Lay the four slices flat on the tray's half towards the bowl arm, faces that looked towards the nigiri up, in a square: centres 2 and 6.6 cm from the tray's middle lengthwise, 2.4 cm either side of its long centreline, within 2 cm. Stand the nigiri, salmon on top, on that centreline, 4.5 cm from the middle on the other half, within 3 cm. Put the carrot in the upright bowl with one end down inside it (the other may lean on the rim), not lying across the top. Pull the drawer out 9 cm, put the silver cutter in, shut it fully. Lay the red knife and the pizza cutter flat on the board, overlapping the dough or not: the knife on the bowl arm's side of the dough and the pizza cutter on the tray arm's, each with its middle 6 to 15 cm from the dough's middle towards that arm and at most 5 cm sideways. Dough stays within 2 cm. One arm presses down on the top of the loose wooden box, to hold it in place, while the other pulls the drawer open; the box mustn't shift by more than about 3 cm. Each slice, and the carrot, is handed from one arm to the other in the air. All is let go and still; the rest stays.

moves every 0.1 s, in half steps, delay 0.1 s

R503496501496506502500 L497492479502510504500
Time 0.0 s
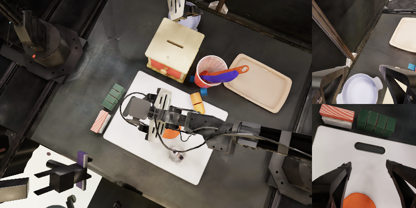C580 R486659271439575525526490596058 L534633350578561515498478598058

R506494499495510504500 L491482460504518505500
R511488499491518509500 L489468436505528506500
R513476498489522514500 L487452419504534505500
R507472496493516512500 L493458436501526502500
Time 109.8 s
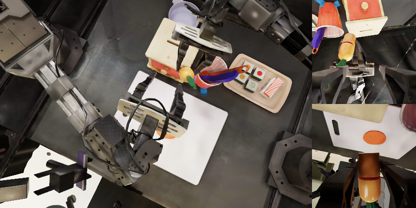C580 R518634297468581451593518469036 L505615284530542586590517461057

R470490517481506507490 L511518522
R476492514486506507490 L508514521
R483490511490504507490 L506508517
R487488509492504506490 L504508518
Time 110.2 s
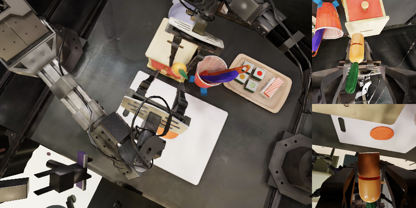C580 R513634300465575444592516464036 L507617286530541586590519460057

R486488507492502506490 L505508520
R484488508492502506490 L507506523
R489490505494502505490 L505502520
R494486505 L503502521
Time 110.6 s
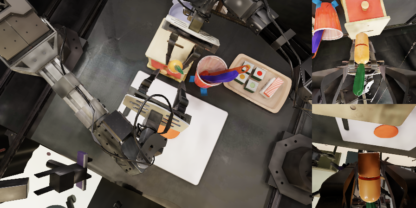C580 R511635301463572441591516462036 L508618288529541586590519460057

R497486504 L503502521
R498486501 L504502518
R500486500 L503500514
R500486500 L501498511
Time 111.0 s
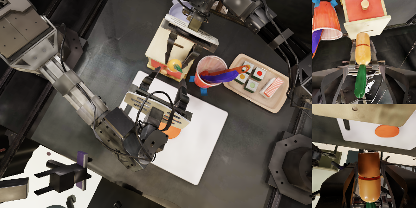C580 R511635301462571441591516461036 L508619289529541586590519460057

R499488498 L501500511
R500488500 L501500511
R500492500 L501498511
R500492500 L502498508
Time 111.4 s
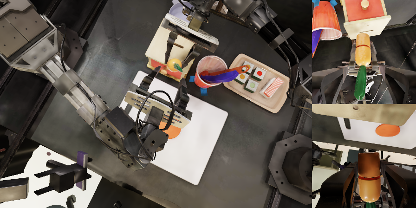C580 R510634301461570440590516461036 L508619290529541587590519461057

R500492500 L501498506
R499492498
R499494498
R500496500
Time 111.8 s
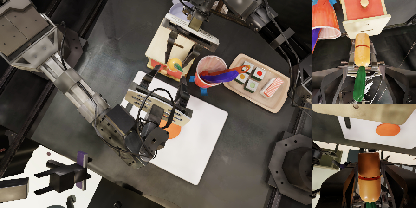C580 R510634301461570441590517461036 L508619291529540587590519461057

hold
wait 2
L505506511
L508512521502502499500
L513518531
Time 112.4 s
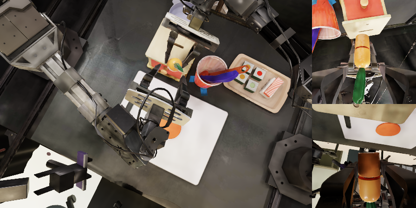C580 R510633301461570441590517461036 L508619292529540587590519461057

L515518535503502496500
L513518536
L511518532
L507510519
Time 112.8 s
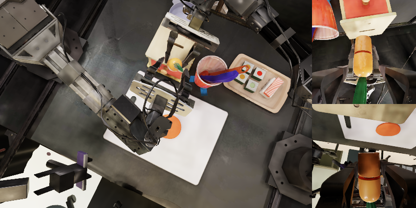C580 R510633301461571441590517461036 L511623298530539587590518461057

L504504507
hold
hold
L498498496502500499460
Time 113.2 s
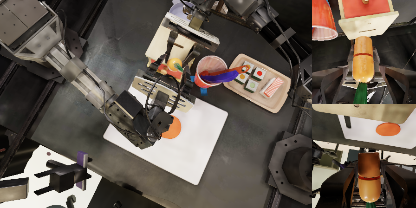C580 R510633301461571441590517461036 L512624300530538587590518461057

L499498498502500499460
L499500498502500499460
L497502499500500500465
L497502499500500500465
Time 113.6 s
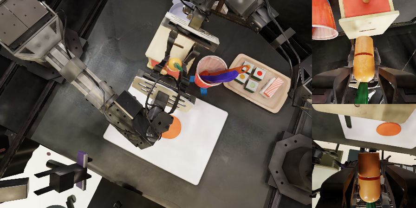C580 R510633302461570441590517460036 L512623300531538587590518461036

L497502499500500500465
R502500499500500500523
R501500497500498500523
R502502499500500500519
hold
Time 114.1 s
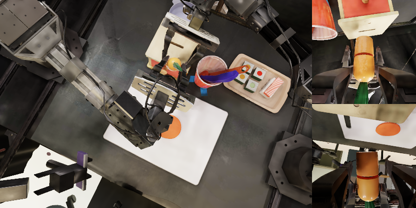C580 R511633301461570441590517461056 L511624300530538588591518461036

hold
hold
hold
R511482513
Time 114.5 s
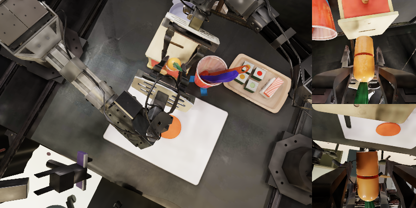C580 R511633301461571441590517461057 L511624300530538588590518461036

R521462530
R537450544503496501487
R549458550505492502487
R541476538504492500493
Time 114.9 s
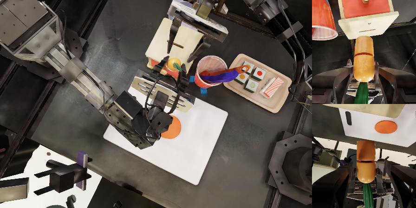C580 R515625306461571442591519463049 L511624300530538587590517461036

R540504518513484503500 L488488512494498501490
R542526504519474506500 L477478525487496502490
R543528497521474507500 L468468544478494504490
R542520495521476506500 L464468558474492506490
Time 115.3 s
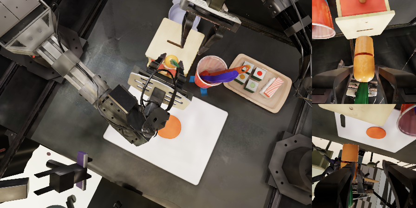C580 R522625308466575443594525477045 L509621301530542585590516460036

R537518498518480505500 L468470562474490506490
R534518497516480505500 L474476569472490507490
R536520496516478505500 L475478572470490508490
R532516498515480504500 L481480570472490507490
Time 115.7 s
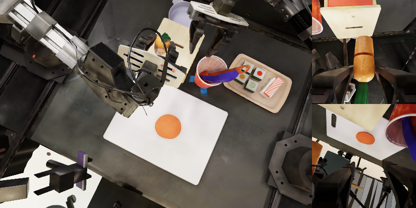C580 R528628307471580447595531495045 L503615312525557578592512462036

R532516498514480502500 L488484575472490507490
R531516496515478504500 L493488577472492507490
R532516498515478504500 L495490576472492507490
R530516498514480502500 L499492576472492507490
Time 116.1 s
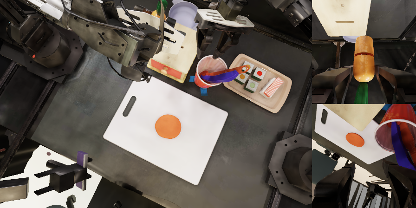C580 R534630306475584451593534512045 L500610324520570568593508465036

R530516497514478502500 L504494576471492505490
R528516498514478502500 L509494578471490505490
R527514496513476500500 L515494580469490504490
R527514496515474499500 L521500579467490505490
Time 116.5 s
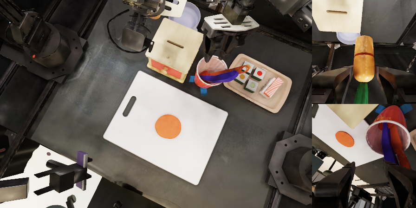C580 R539631305480588456589535529045 L500608338514581556595506468036

R523512493513476500500 L521502570470490503490
R522512491515472499500 L526516567469490504490
R523510489515468499500 L534532564463490507490
R515510490510476497500 L528530549471492505490
